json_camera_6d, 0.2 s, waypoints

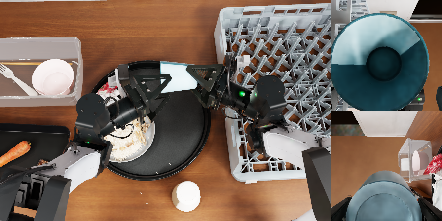R 60 -81 773, -88 -44 19, 1 39 92, 62. L -1 -50 753, 85 -48 21, 1 -38 -92, 93. Camera 888, 0 -36 -93
{"right": {"position": [0.060, -0.081, 0.773], "rotation": [0.478, -0.811, 0.337, 0.009, 0.389, 0.921], "gripper": 0.062}, "left": {"position": [-0.001, -0.050, 0.753], "rotation": [-0.522, -0.790, 0.322, 0.010, -0.383, -0.924], "gripper": 0.093}}

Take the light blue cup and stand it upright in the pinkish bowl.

{"right": {"position": [0.060, -0.081, 0.769], "rotation": [0.476, -0.815, 0.329, 0.007, 0.377, 0.926], "gripper": 0.058}, "left": {"position": [0.001, -0.050, 0.751], "rotation": [-0.525, -0.789, 0.319, 0.005, -0.377, -0.926], "gripper": 0.094}}
